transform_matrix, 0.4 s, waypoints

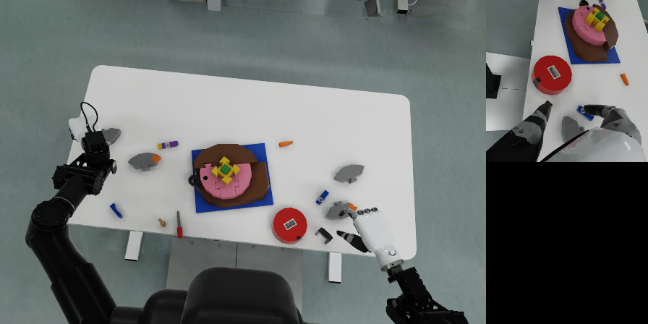R 298 -282 177, 27 64 -72, 94 -1 34, 38, tips 15 123 189, 17 179 205, -4 127 155, -24 136 149, -45 144 144. L 534 464 57, 25 -5 -97, 71 69 15, 73, tips -1 89 200, -1 191 212, 23 124 157, 41 135 149, 59 146 140. Camera 66 -23 1223, 34 1 -94, 9 -100 2
right matrix: -0.209 0.941 0.265 0.298 0.766 -0.011 0.642 -0.282 0.607 0.338 -0.719 0.177; gripper: 0.038; thumb: 0.015 0.123 0.189; index: 0.017 0.179 0.205; middle: -0.004 0.127 0.155; ring: -0.024 0.136 0.149; little: -0.045 0.144 0.144
left matrix: -0.659 0.708 0.255 0.534 0.722 0.690 -0.052 0.464 -0.213 0.150 -0.966 0.057; gripper: 0.073; thumb: -0.001 0.089 0.200; index: -0.001 0.191 0.212; middle: 0.023 0.124 0.157; ring: 0.041 0.135 0.149; little: 0.059 0.146 0.140

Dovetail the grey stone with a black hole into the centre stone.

right matrix: -0.210 0.941 0.266 0.298 0.766 -0.011 0.642 -0.282 0.607 0.338 -0.719 0.177; gripper: 0.041; index: 0.017 0.178 0.205
left matrix: -0.643 0.724 0.249 0.545 0.738 0.673 -0.053 0.461 -0.207 0.149 -0.967 0.022; gripper: 0.071; thumb: 0.000 0.089 0.201; index: -0.001 0.192 0.212
